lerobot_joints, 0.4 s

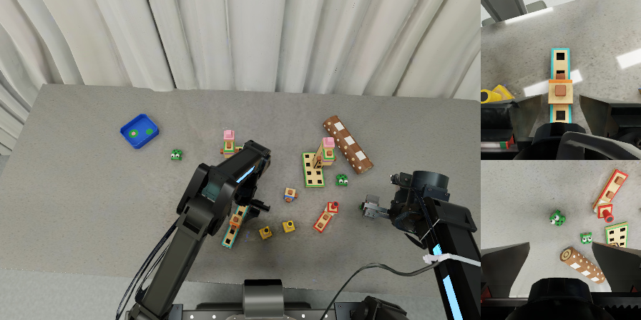R joints -19 72 46 -46 0 0, 246 -334 193, 28 -8 -96, 32 95 1, 79. L joints -32 150 108 -78 5 -7, 285 56 41, -47 21 -86, 41 91 0, 52. Camera 55 30 936, 43 1 -90, -1 -100 -2
{"right_j1.pos": -18.6, "right_j2.pos": 72.3, "right_j3.pos": 46.4, "right_j4.pos": -46.1, "right_j5.pos": 0.1, "right_j6.pos": 0.1, "right_grip.pos": 94, "left_j1.pos": -32.0, "left_j2.pos": 149.6, "left_j3.pos": 107.6, "left_j4.pos": -78.4, "left_j5.pos": 4.8, "left_j6.pos": -6.6, "left_grip.pos": 62}

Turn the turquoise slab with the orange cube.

{"right_j1.pos": -18.6, "right_j2.pos": 72.3, "right_j3.pos": 46.4, "right_j4.pos": -46.1, "right_j5.pos": 0.1, "right_j6.pos": 0.1, "right_grip.pos": 94, "left_j1.pos": -32.0, "left_j2.pos": 149.1, "left_j3.pos": 105.8, "left_j4.pos": -76.4, "left_j5.pos": 5.0, "left_j6.pos": -6.8, "left_grip.pos": 58}
